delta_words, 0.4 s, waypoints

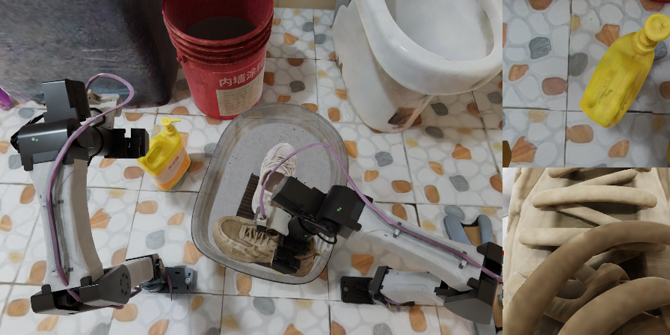R 74 726 129, -40 89 -19, 24 30 92, 93. L -300 600 339, -1 87 49, 100 1 -1, 94. Camera 922, 1 91 42, 100 -1 0

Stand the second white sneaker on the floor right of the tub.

R left 5 down 3 away 6 tipaway 2 cw 1 close 52 L right 0
